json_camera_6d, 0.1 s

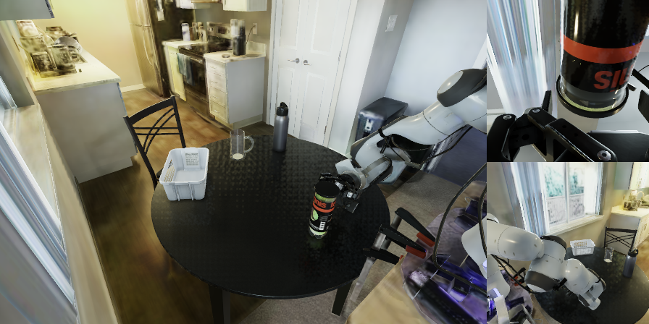R 300 90 852, -70 7 -71, 67 42 -61, 88. Camera 752, -1 -83 -55
{"arm": {"position": [0.300, 0.090, 0.852], "rotation": [-0.256, 0.905, 0.340, 0.668, 0.420, -0.614], "gripper": 0.088}}

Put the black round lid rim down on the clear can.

{"arm": {"position": [0.326, 0.067, 0.865], "rotation": [-0.203, 0.905, 0.373, 0.669, 0.407, -0.623], "gripper": 0.088}}
